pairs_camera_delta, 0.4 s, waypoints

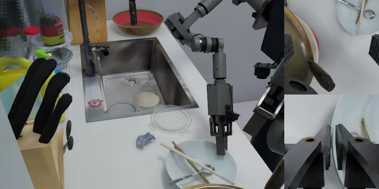R 241 167 825, 0 100 -10, -68 -7 -73, 6. L 218 56 534, -31 79 52, 52 -32 79, 81. Camera 676, 0 -81 -59

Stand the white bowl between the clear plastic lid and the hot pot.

R: position x=-1 y=+3 z=+2 rotation rx=+0.4 ry=-0.2 rz=+0.3 grip=-6 | L: position x=+0 y=+0 z=+0 rotation rx=+0.0 ry=+0.0 rz=+0.0
